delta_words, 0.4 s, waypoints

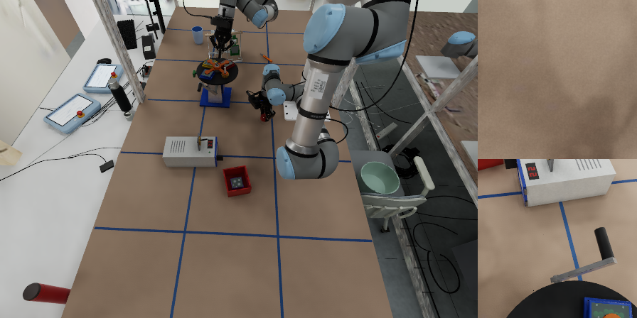R -86 729 1105, -19 90 -39, -96 -9 25, 0. L 159 1012 959, 0 100 0, -48 0 88, 46. Camera 1048, 1 83 55, 100 -1 0

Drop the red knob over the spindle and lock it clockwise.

R right 87 up 103 near 10 tipnear 18 ccw 30 tipleft 26 L close 40
